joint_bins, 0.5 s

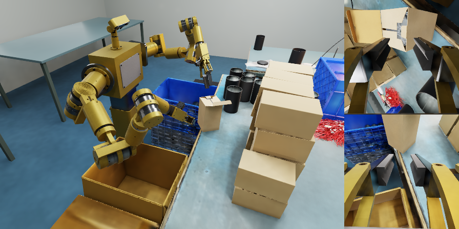R joints -33 45 107 -86 83 127 -36, 502 -311 172, 22 71 -66, 95 -30 -1, 29. L joints -14 94 -36 -64 -67 92 64, 529 -26 223, 39 -54 -74, -43 61 -67, 40. Camera 695 -1071 736, -28 78 -56, 94 34 0

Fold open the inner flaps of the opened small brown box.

128 127 129 129 128 128 127 83 131 128 129 125 130 127 127 209
